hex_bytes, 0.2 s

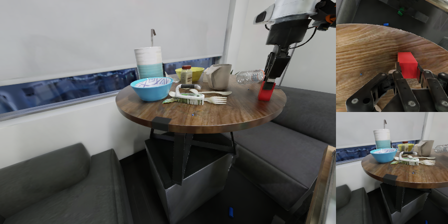R 318 116 364, 0 100 0, -51 0 -86, 29. Camera 168, -3 47 88, 100 7 0

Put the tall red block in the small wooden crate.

7B179768F7FF8038CFFFF
